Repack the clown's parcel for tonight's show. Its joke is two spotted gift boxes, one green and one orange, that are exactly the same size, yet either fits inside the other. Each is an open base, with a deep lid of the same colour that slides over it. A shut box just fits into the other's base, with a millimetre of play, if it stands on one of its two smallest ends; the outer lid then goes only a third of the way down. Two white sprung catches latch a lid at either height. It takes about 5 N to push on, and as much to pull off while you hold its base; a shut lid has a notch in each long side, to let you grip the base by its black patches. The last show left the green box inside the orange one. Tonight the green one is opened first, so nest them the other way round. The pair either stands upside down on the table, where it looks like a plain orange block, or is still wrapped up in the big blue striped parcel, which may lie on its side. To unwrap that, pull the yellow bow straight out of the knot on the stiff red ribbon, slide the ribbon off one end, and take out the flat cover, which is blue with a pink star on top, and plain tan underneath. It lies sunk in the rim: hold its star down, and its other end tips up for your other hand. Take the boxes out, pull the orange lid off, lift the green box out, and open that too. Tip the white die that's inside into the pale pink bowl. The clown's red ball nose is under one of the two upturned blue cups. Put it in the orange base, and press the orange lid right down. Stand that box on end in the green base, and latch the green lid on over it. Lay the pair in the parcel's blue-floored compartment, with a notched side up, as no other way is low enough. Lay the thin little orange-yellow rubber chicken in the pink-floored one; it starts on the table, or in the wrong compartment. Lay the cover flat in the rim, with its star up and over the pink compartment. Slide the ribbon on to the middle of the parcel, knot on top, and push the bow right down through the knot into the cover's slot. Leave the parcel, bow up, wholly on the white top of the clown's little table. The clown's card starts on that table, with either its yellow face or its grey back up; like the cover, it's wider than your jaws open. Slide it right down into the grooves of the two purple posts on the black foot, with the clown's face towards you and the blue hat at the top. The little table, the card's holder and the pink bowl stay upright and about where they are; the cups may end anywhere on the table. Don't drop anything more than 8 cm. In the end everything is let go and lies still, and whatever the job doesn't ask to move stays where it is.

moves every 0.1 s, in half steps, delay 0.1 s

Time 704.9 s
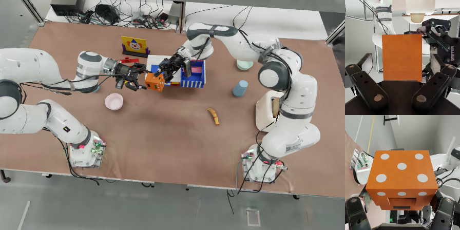C566 R485708388433506426486401505072e612653368 L480709389595519476525500597085e364626324

hold
hold
hold
L498500500498500500460
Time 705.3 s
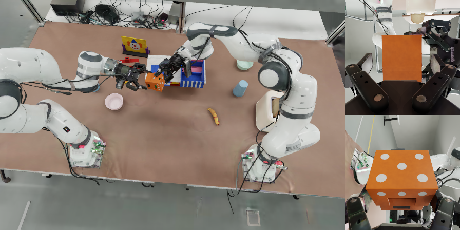C566 R485708388433506426486401504072e612653368 L480709389595519475525500597085e364626324

L498500500498500500460
L498500498498500500460
L500500498498502500460
L500500498500502500460
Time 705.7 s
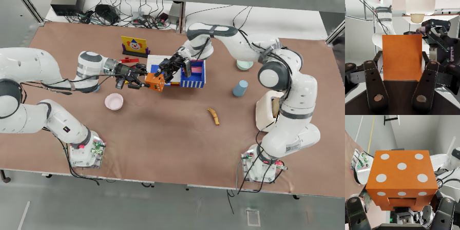C566 R485708388433506426486401504072e612653368 L480710389595519476525500597055e364626324

L500498498500502500460
L500498498500502500460
hold
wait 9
R512498497 L488502501
